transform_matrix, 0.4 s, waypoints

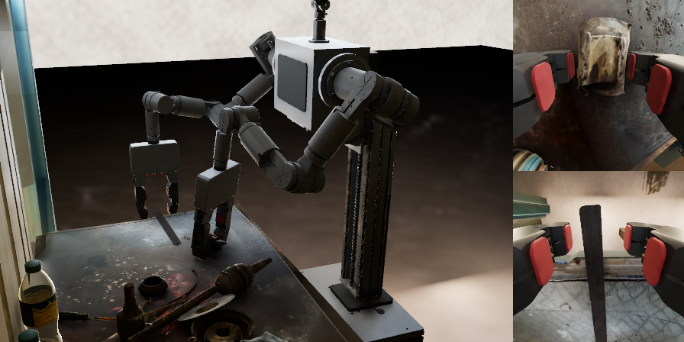R 570 -350 -13, 0 0 -100, -100 -3 0, 93. L 458 37 20, 10 -13 -99, -79 -62 0, 95. Base. Camera 813 1573 856, -30 -89 -34, -95 32 0
right matrix: 0.027 -1.000 0.002 0.570 -1.000 -0.027 -0.004 -0.350 0.005 -0.002 -1.000 -0.013; gripper: 0.093
left matrix: 0.606 -0.788 0.104 0.458 -0.777 -0.615 -0.134 0.037 0.170 0.000 -0.985 0.020; gripper: 0.095
base: 0.000 0.000 0.000

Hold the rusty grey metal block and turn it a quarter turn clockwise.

right matrix: 0.028 -1.000 0.001 0.570 -1.000 -0.028 -0.004 -0.350 0.004 -0.001 -1.000 -0.012; gripper: 0.084
left matrix: 0.605 -0.790 0.100 0.457 -0.778 -0.613 -0.136 0.036 0.169 0.005 -0.986 0.020; gripper: 0.081
